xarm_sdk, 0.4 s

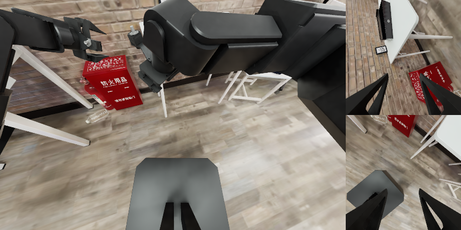R 471 69 74, 29 21 -93, 77 -63 9, 68. L 640 296 111, 76 -41 -50, -46 21 -86, 69. Base. Camera 218 24 299, 50 1 -87, 1 -100 -1
right.set_servo_cartesian([470.9, 68.5, 73.8, 174.4, -20.2, 52.6])
right.set_gripper_position(577)
left.set_servo_cartesian([639.5, 296.1, 110.9, -120.3, -1.8, -117.4])
left.set_gripper_position(586)
base.move(0.0, 0.0, 0.0)

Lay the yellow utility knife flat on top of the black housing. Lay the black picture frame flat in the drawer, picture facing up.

right.set_servo_cartesian([447.7, 124.5, 121.7, 178.6, -15.0, 58.7])
right.set_gripper_position(507)
left.set_servo_cartesian([644.2, 297.6, 165.3, -124.3, 8.7, -129.9])
left.set_gripper_position(530)
